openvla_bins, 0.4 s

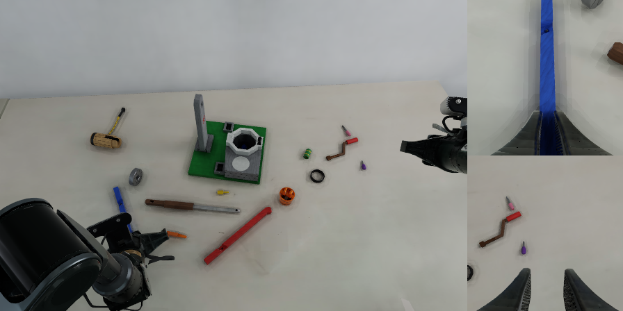R 387 -14 607, 11 -13 99, 98 15 -9, 28. L -238 189 717, -30 -13 95, 90 -35 24, 11. Camera 714, 0 -56 -83

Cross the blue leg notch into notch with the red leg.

122 128 129 126 123 131 72 128 124 123 128 128 128 0
